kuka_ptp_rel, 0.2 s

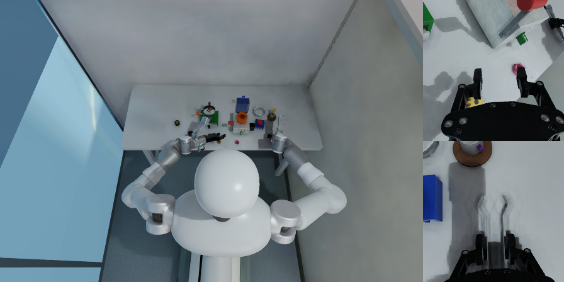R joints 54 52 -70 -89 105 25 -50, 572 -309 19, 63 -11 -77, -18 -98 -1, 29. L joints -34 36 48 -92 -82 32 5, 525 18 66, 54 -71 -46, -46 -70 54, 40. Camera -165 26 1303, 46 3 -89, 7 -100 0

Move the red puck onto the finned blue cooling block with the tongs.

R: PTP_REL {A1 -0.10, A2 -0.19, A3 0.14, A4 0.01, A5 0.16, A6 -0.28, A7 -0.53}
R: GRIP(54.5)
L: PTP_REL {A1 -2.18, A2 1.67, A3 2.98, A4 -0.84, A5 5.74, A6 1.00, A7 -2.22}
L: GRIP(40.4)
